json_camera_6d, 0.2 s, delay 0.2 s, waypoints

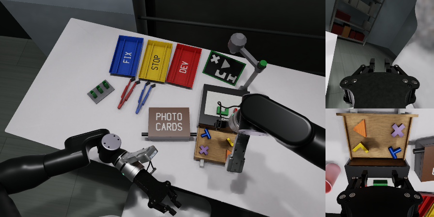R 213 67 740, 3 22 98, -98 -16 7, 46. L 32 280 628, 76 61 -23, -57 46 -68, 20. Camera 855, 0 -37 -93
{"right": {"position": [0.213, 0.067, 0.740], "rotation": [-0.173, 0.963, -0.207, -0.984, -0.163, 0.066], "gripper": 0.046}, "left": {"position": [0.032, 0.280, 0.628], "rotation": [0.308, -0.649, -0.696, -0.569, 0.460, -0.681], "gripper": 0.020}}

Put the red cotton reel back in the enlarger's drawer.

{"right": {"position": [0.231, 0.014, 0.749], "rotation": [-0.157, 0.967, -0.200, -0.987, -0.147, 0.063], "gripper": 0.046}, "left": {"position": [0.032, 0.280, 0.628], "rotation": [0.308, -0.648, -0.697, -0.570, 0.460, -0.680], "gripper": 0.020}}
